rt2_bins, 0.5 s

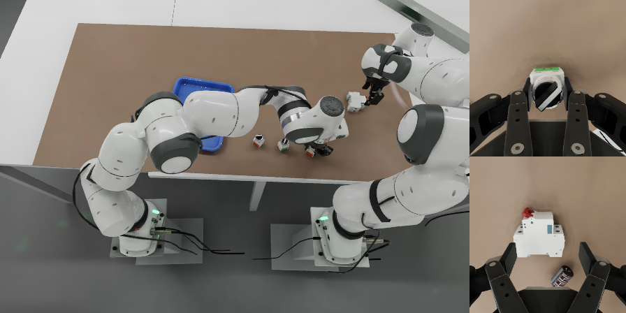R 485 -501 81, 0 4 -100, -100 6 0, 78. L 257 -277 31, 6 -10 -99, -61 -79 4, 37. Camera -202 12 1022, 39 1 -92, 4 -100 0

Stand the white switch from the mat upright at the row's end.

0 129 125 126 128 128 128 28 128 128 127 128 128 128 255
